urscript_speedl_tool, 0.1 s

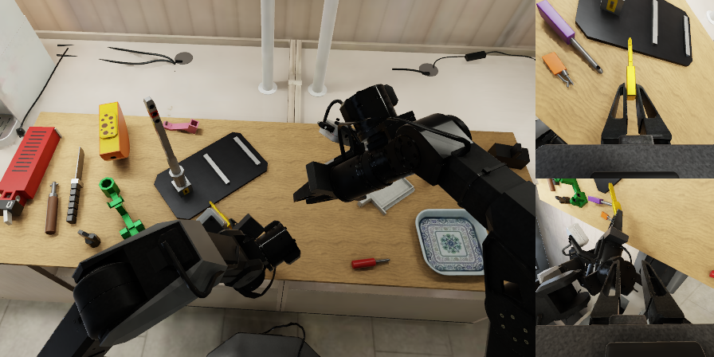R 63 527 290, -59 80 10, 80 57 17, 22. L -79 683 312, -32 60 73, 70 -36 61, 10. Camera 774, 0 85 53, 100 0 0

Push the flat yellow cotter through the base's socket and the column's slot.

speedl(in_tool([0.003, -0.006, -0.005, 0.00, 0.00, 0.00]), a=5) # right
rq_move(191) # right
speedl(in_tool([0.000, -0.052, 0.076, 0.18, 0.23, 0.50]), a=5) # left
rq_move(255) # left
